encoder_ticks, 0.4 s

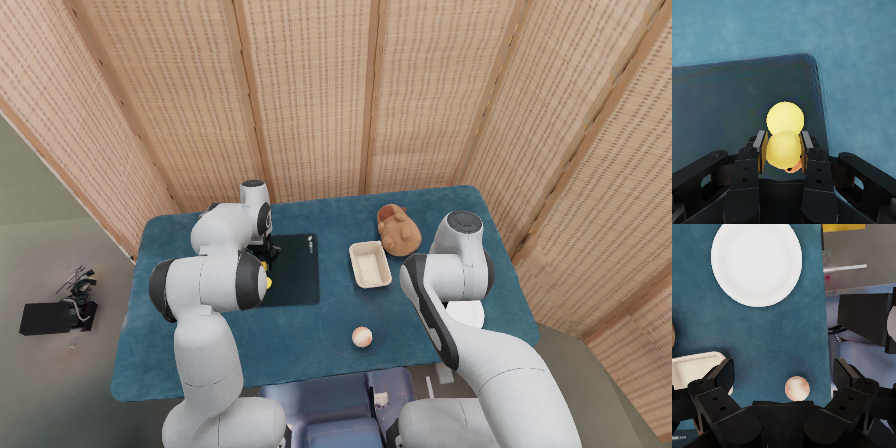R joints 0 -40 0 -153 -1 113 46, 332 -251 308, 0 -2 -100, -100 -1 0, 85. L joints 3 27 -2 -111 3 118 138, 531 267 86, -34 2 -94, 6 100 -1, 29. Camera -110 16 1262, 57 0 -82, 0 -100 0
2053,1590,2051,302,2036,3335,2568,85,2083,2357,2026,783,2077,3393,3621,29

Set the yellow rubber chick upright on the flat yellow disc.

2053,1590,2051,302,2036,3335,2568,85,2083,2352,2031,730,2078,3442,3622,0
